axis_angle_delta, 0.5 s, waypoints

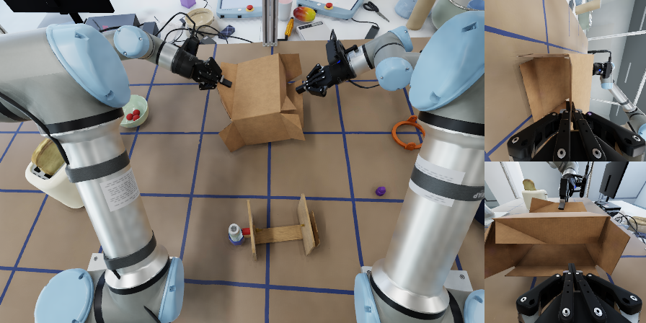R 664 -102 90, 0 82 -57, 100 0 0, 1. L 637 133 146, -19 -89 -41, -2 -42 91, 3. Camera 1 -2 775, 49 10 -87, 6 -100 -8

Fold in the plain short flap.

right position: -0.1 -0.7 -0.8; rotation: -0.57 0.14 0.81 0.1; gripper: 0.0
left position: 0.0 0.0 0.0; rotation: 0.65 0.47 -0.60 0.1; gripper: 0.0
